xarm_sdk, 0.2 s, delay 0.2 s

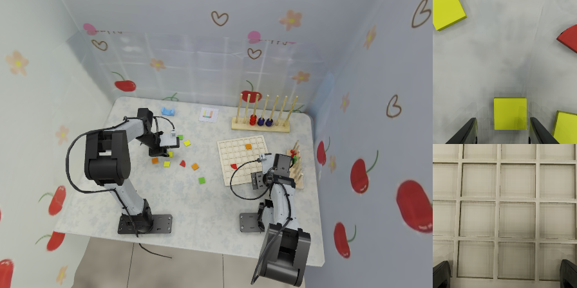R 185 -239 18, 48 12 -87, 18 -98 -3, 80. L 311 175 28, 8 -35 -94, -99 -10 -4, 38. Camera -168 -46 914, 50 0 -87, -1 -100 -1
right.set_servo_cartesian([185.2, -238.8, 17.7, -177.9, -29.5, 9.3])
right.set_gripper_position(690)
left.set_servo_cartesian([311.0, 175.1, 28.3, -177.3, -20.6, -85.0])
left.set_gripper_position(325)

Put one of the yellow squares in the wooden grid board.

right.set_servo_cartesian([177.0, -239.2, 9.9, -177.9, -27.4, 8.8])
right.set_gripper_position(694)
left.set_servo_cartesian([307.3, 175.2, 18.0, -179.6, -20.3, -84.3])
